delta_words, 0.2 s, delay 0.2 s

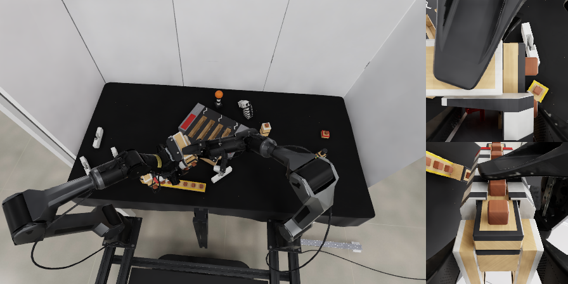R -67 739 379, -95 30 -7, -28 -92 -27, 63. L -99 760 347, 50 79 36, 45 12 -89, 61. Camera 922, 2 87 50, 100 -2 0

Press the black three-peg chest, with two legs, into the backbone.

R up 1 away 3 cw 1 open 15 L right 1 down 1 near 3 cw 1 close 41
